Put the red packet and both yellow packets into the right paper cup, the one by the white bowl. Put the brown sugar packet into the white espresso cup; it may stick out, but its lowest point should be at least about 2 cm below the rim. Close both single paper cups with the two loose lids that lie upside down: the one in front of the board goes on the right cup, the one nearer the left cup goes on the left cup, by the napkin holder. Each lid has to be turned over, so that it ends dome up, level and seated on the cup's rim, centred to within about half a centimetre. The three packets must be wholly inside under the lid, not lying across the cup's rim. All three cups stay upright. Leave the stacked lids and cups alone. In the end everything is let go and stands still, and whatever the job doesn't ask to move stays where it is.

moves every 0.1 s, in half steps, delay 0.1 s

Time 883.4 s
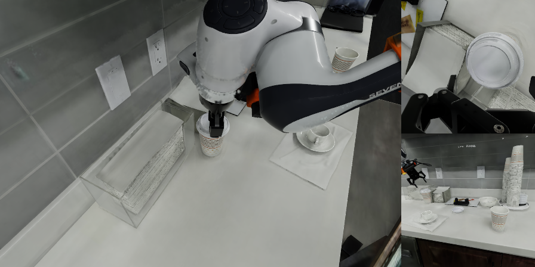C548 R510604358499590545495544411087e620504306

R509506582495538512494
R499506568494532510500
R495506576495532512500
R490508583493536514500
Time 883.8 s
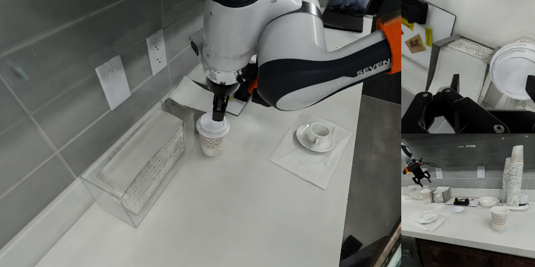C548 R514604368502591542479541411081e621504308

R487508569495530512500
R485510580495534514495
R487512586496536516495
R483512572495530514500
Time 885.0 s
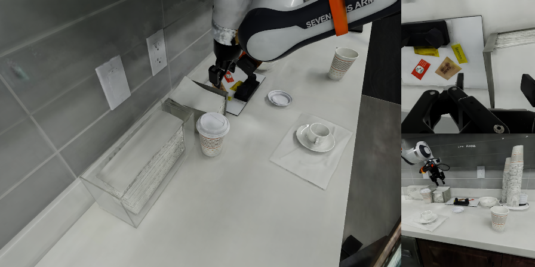C548 R520605399502595531436525427071e618511319

R486524574497530511500
R488532583497534511500
R487536588495536514500
R486532574497532511500
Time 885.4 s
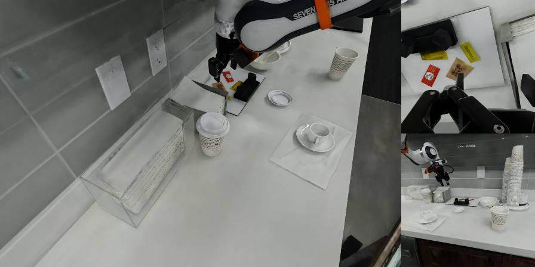C548 R521607409501596527425519437071e616514324

R488542582495534512500
R486548584495536512500
R485544570497530511500
R487552569497532511500
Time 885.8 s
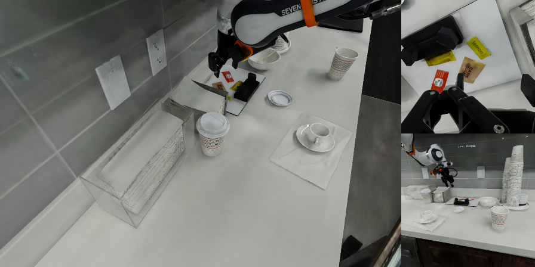C548 R523612418499597524415512449071e614519329

R485554564497532511500
R485554562496530509500
R484544550498522507500
R484542543500520506500
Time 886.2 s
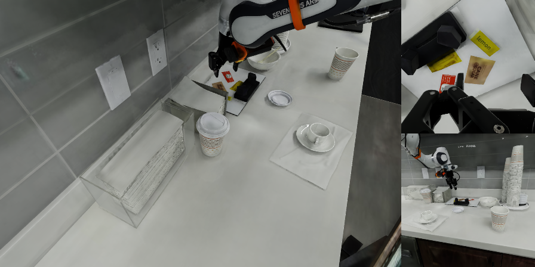C548 R524618426497598521408506460071e612524334

R482538535500518506500
R484538533500518506500
R485536531499516504500
R487534530501516504500
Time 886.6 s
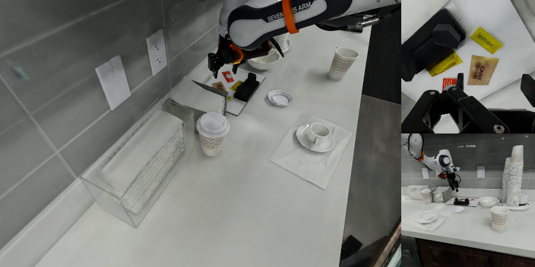C548 R523622429496598519406503467071e611527336

R487532528501514504500
R488530526501514504500
R488530526501514504500
R489526523500512502500
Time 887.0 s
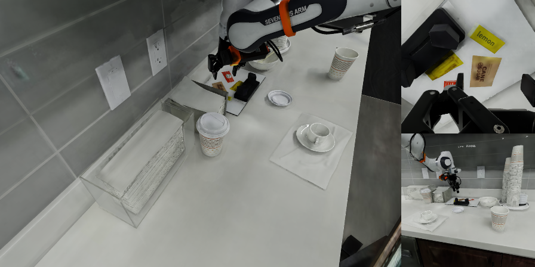C548 R523624431495598519404500472071e610529338

R489522521500508502500
R488518519502506500500
R488516518
R487514516
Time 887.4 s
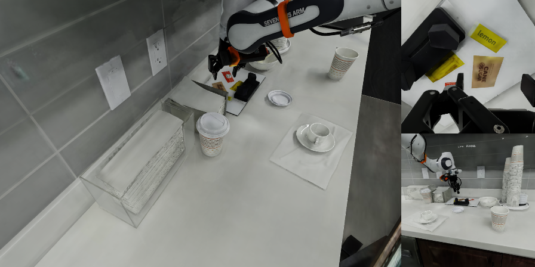C548 R524626432495598518404500474071e610530339

R487514514
R491512513
R494510508
R497504505
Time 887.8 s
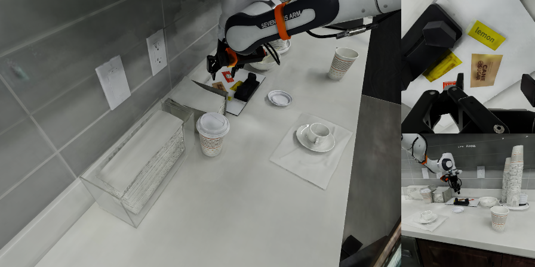C548 R522627433494598519403499475071e609532339

hold
R501496498
R503494497
R505496497
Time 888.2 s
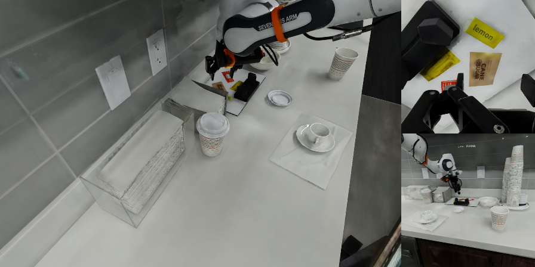C548 R521628434495598520403500476071e608534340

R506498499
R506500499
R506498499
R504498499
R504498499
R503498497
R501526504500502500500
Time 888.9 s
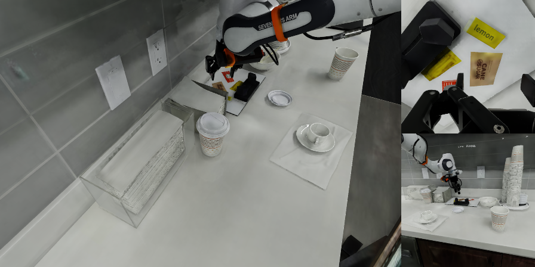C548 R522628434495598520403500476071e608534340

R497552511500506500500
R492578517500508502500
R487596524500508502500
R482582525503504503500
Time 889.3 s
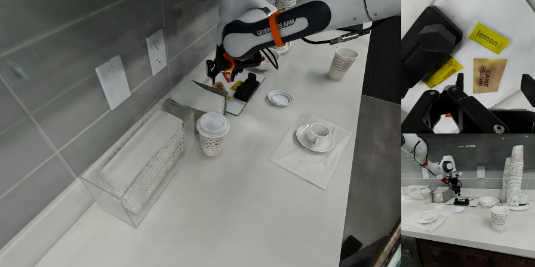C548 R523634434497598518402501478071e607536341

R479564524
R480542519503502505500
R482526517503502505500
R484516517503500505500
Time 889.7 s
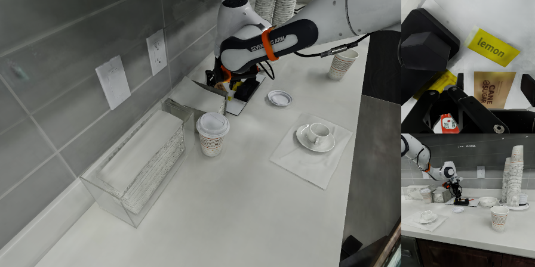C548 R522643435498598518402502480071e605542343

R485514514
R485512514503500505488
R487510514503500505488
R487510514503500505460
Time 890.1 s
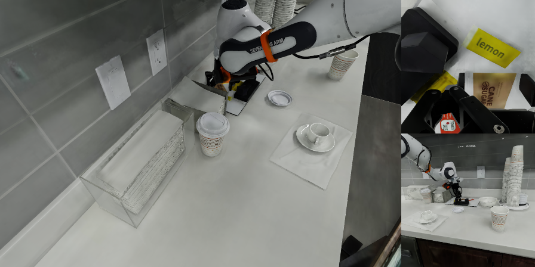C548 R522644435498598519402501480063e605543343

R486508512503500503460
R486508512503500503460
R490510509501500504460
R492510508501500504460
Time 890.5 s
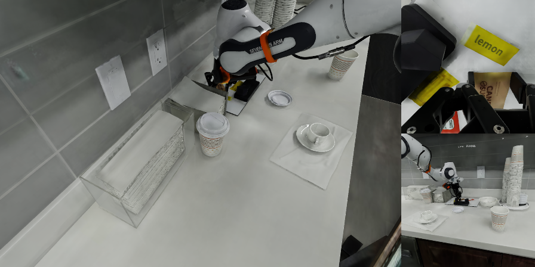C548 R521644436497598519402501480047e604543343

R495510503500500502460
R498510500499500502460
R500510498
R500510498
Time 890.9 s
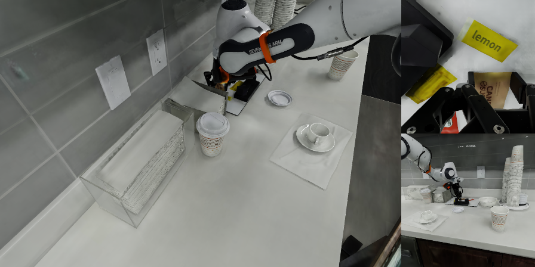C548 R520644437496598520402500480047e604544343

R500510498
R500510498
R500494498
R500478498
R499450496
R501424496
R502428493
R509440487
R513458484
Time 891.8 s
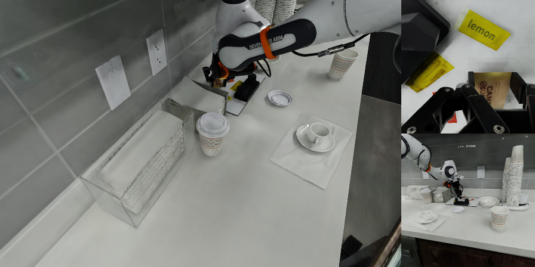C548 R519639438494597522402499480047e604543343

R512470482495500497490
R514476482495500497490
R514476482495500497490
R513478484
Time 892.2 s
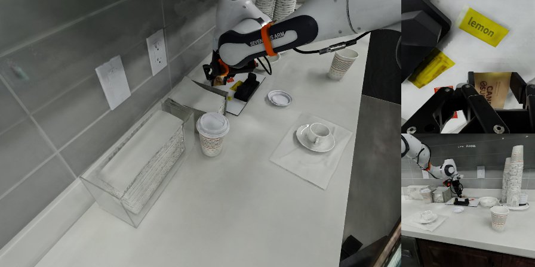C548 R519637438495597522402499480047e605542343

R509482485
R507490488
R506498490
R502504493
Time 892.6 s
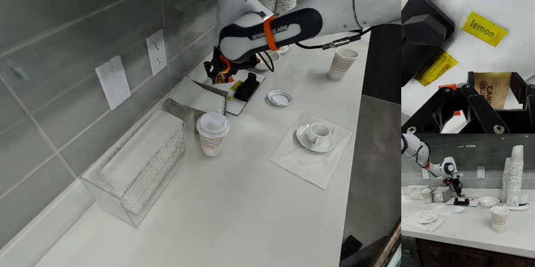C548 R520634437495598520402499481047e606540342

R501506498
R499504502
R497500505
R495498505
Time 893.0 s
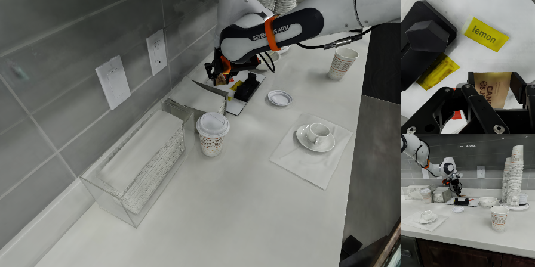C548 R521635436496598519402500480047e606539342

R495498505
R495500505
R495500505
R497500505
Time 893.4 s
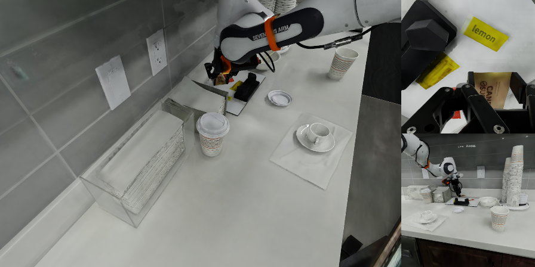C548 R521635436496598520402500480047e606539342

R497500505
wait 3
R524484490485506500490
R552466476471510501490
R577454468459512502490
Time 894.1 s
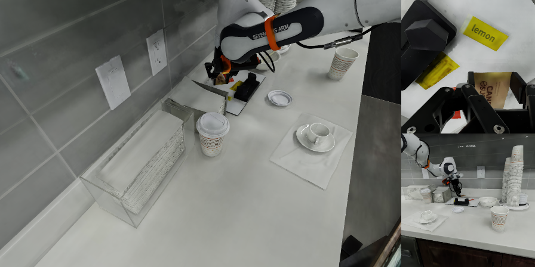C548 R522634435496598518402499481047e606538342

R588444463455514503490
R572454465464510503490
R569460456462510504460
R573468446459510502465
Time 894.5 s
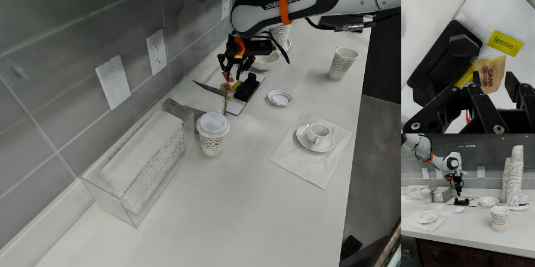C548 R533628433495600500401495488030e612534344

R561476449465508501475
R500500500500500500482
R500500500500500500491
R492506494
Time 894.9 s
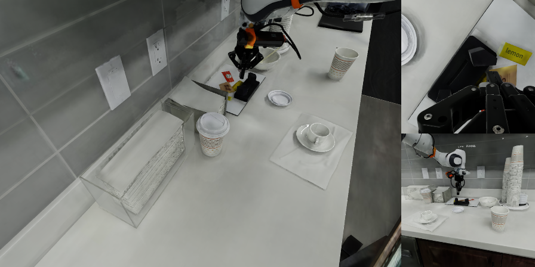C548 R539625431493599489401492492000e616532346

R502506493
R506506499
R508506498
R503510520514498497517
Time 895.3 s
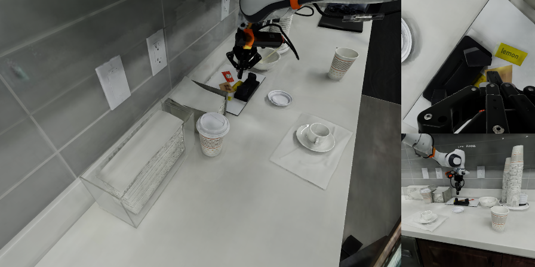C548 R538625431493599489401492492000e615532345

R498512542526494497517
R495514561538490496532
R494516566544488495523
R495514563544488493527
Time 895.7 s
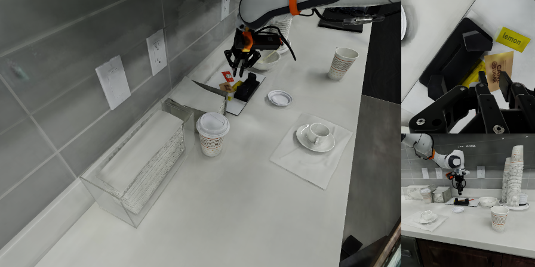C548 R536626437492600501401492488025e615532345

R498510556540488494518
R500508549536492495510
R505504534526494496500
R505504528521496495500
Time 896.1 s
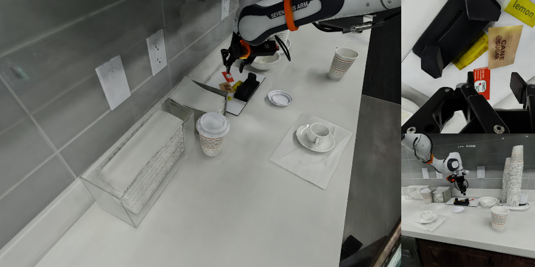C548 R534628446492598520402495481048e613532344

R504502524517498496500
R502502522517498496500
R502504522517500496500
R502506522517500496500
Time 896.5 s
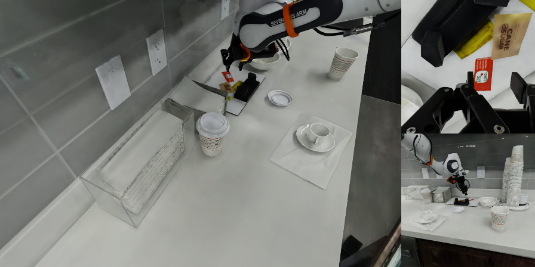C548 R534628449492596527402498478048e612532343

R500506523518500497500
R499506521516500498500
R502506514512502497500
R502506508508504498500
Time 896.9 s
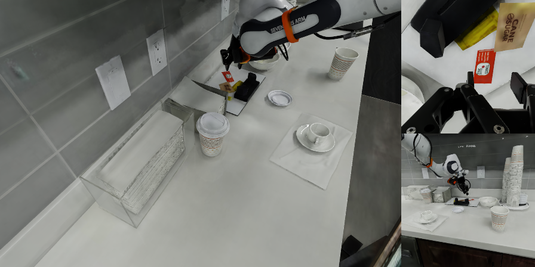C548 R534628452491594533403499476048e612532342

R501504504506504499500
R500504502506504499500
R502504501503504497500
R502504501503504497500
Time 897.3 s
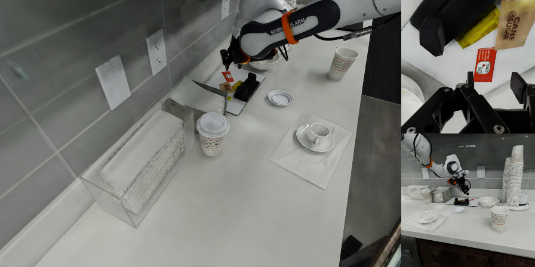C548 R534628452491594534403500476048e611533342

hold
hold
hold
hold
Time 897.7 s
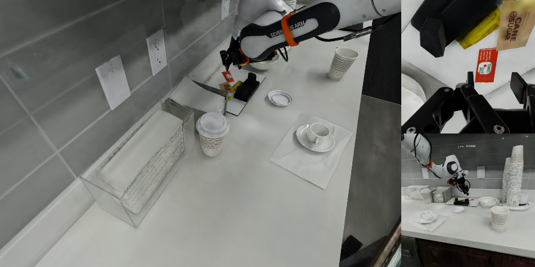C548 R534628452493593535403501477048e611533342

hold
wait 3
R497524513500502502500
R494550524
R490572535502502501500
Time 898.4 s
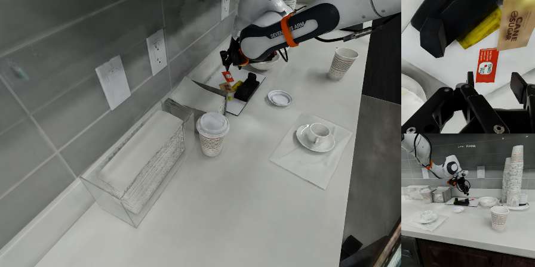C548 R534630453493593536403501478048e611534343

R485584545502504501500
R483570539
R484552533
R486532524
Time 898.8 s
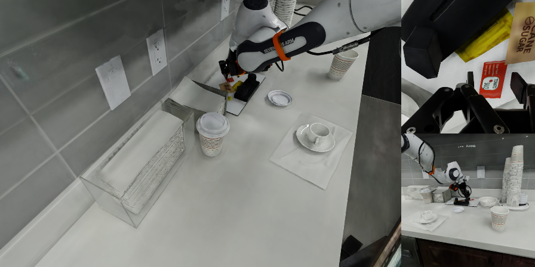C548 R534641456494593536402502479048e608541345

R488516519
R492508517
R495510514
R497510511499500504493
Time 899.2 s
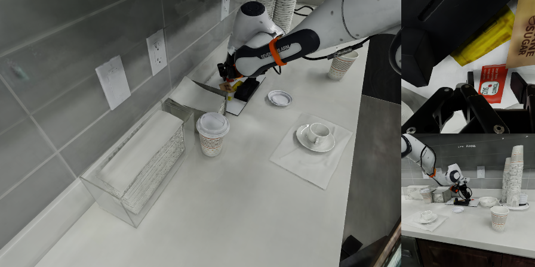C548 R533644457494593537402502479048e607544346

R497512511499500502493
R498512509499500502460
R500512508499502502460
R500514508499502502462
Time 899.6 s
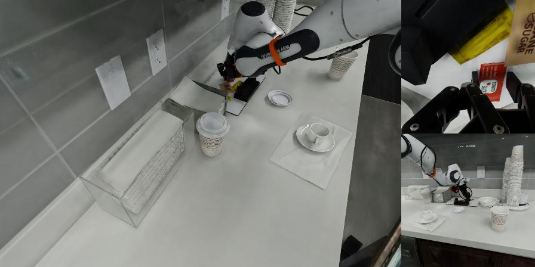C548 R533643458493592538402501479033e607544347

R501514506496502501471
R501514506496500501472
R501514504496500501472
R500514500
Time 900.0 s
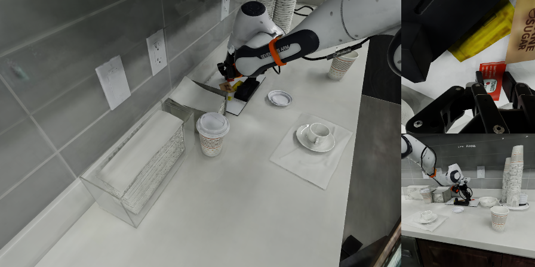C548 R533643459493592539402501479028e607545347

R499514496
R500514492
R499514490
R499498490
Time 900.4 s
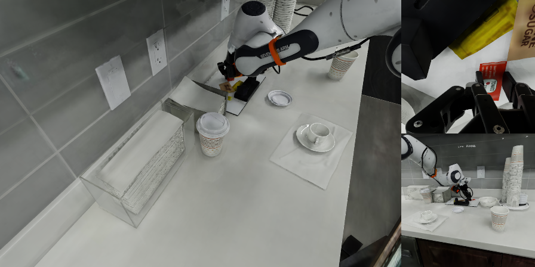C548 R533643460493592539402501479028e608545347

R499482490
R500456485
R500428484
R498428484
R497434482
R497448482
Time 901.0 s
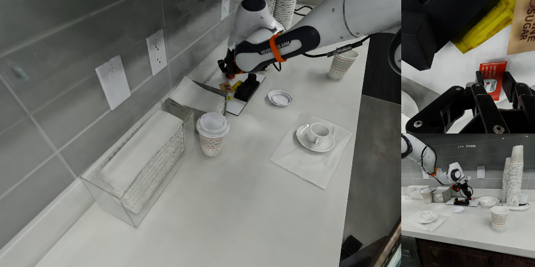C548 R533640460493592538402501480028e608544347

R497462482
R499468482
R497468482
R500470484
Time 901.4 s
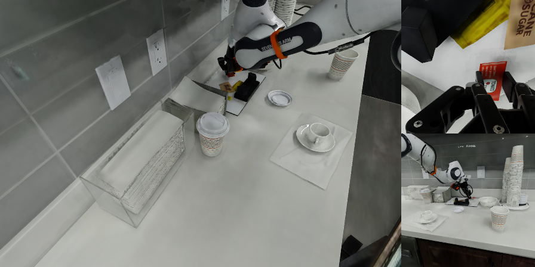C548 R533638460493592538402501480028e608543347

R502476485
R505488488
R506498492
R505506495
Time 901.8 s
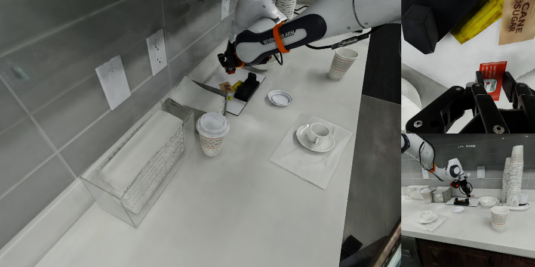C548 R533634458492593537402500479028e609540346

R502506500
R499504502
R495500503
R495498505
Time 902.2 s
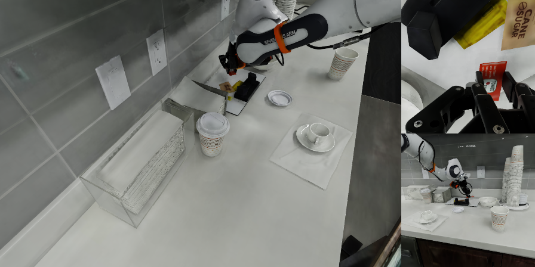C548 R534635457493593536402501479028e609539345

R495498505
R495498505
R495498505
R495500503
R497500503
hold
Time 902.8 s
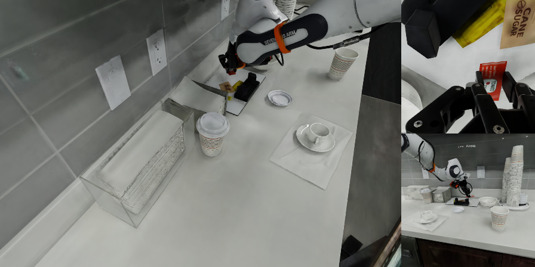C548 R533634457492593536402500479028e610539345

hold
R499502504
R531482507496490491490
R562462507490480484490
R587450509484474479490
R598442506480470478490
R582450500481474482490
